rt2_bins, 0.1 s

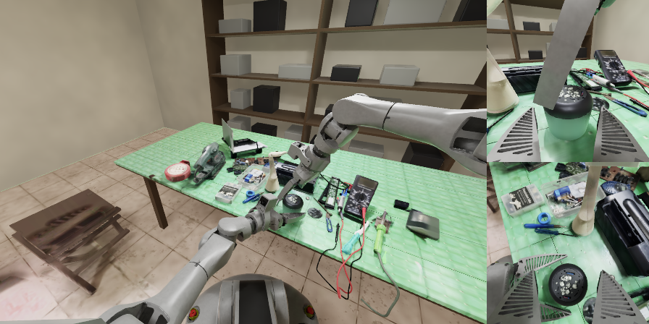R 388 -169 96, 31 22 -93, 59 -81 1, 114. L 371 -171 28, 62 -74 -28, -77 -64 1, 114. Base. Camera -234 27 609, 86 -1 -51, -2 -100 -1

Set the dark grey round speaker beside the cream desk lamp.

0 132 128 133 128 126 128 11 129 127 128 128 128 128 24 128 128 128
